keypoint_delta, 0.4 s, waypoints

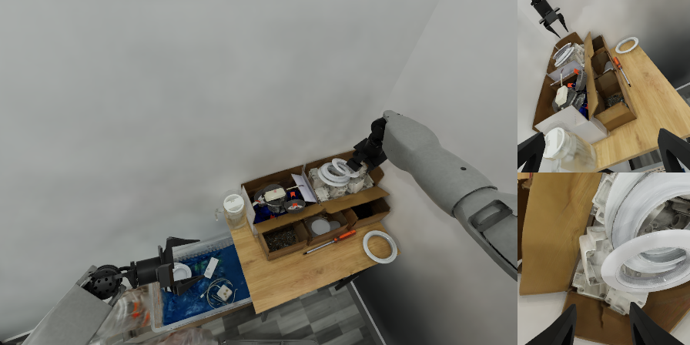R 383 756 541, 1 100 0, -61 0 79, 43. L -158 681 189, 89 31 33, 15 47 -87, 89. Base. Camera 998, 0 83 56, 100 0 0

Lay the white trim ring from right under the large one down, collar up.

R499505504502500498497499505 L500500500500499500500500500 B500500500
